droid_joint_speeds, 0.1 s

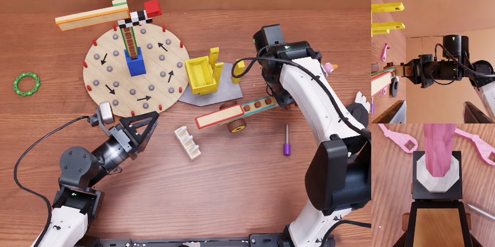R joints 10 110 90 -65 28 79, 389 -266 142, 15 -45 -88, -95 -33 1, 31. L joints -14 60 15 46 37 -86, 279 79 243, 63 -77 1, -7 -4 100, 44. Camera 48 24 895, 32 -2 -95, -3 -100 1

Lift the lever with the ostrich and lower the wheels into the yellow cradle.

[0.18, -0.28, -0.13, 0.08, -0.20, -0.58, 1.00, -0.09, 0.01, -0.01, 0.02, -0.08, 0.00, 0.53]
